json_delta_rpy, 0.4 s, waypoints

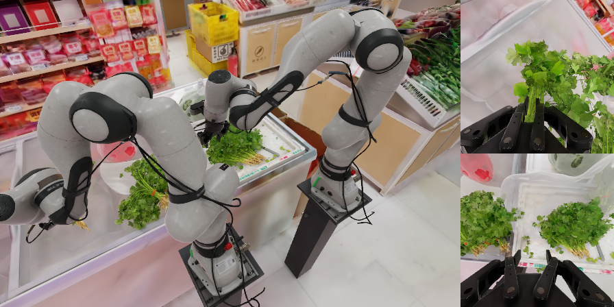R 334 106 222, 23 2 -97, 7 -100 0, 60. L 401 723 102, 51 -11 -85, 50 -77 39, 19. Camera -370 440 941, 60 -36 -71, -52 -85 0

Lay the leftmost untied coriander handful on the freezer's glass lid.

{"right": {"position": {"x": 3.7, "y": 49.9, "z": -75.6}, "rotation": {"roll": -0.2, "pitch": 0.7, "yaw": 0.0}}, "left": {"position": {"x": 1.1, "y": 6.8, "z": -45.6}, "rotation": {"roll": 0.1, "pitch": -0.2, "yaw": 0.1}, "grip": 0.20}}
